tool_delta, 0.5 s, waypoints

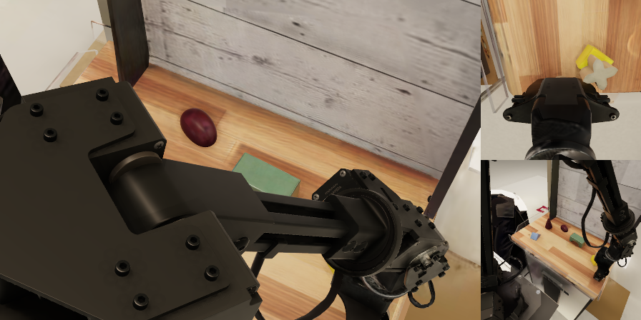R 108 581 200, 0 100 0, 50 0 86, 38. Camera 601, 0 85 52, 100 0 0

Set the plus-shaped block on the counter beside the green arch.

R513516433499500528514
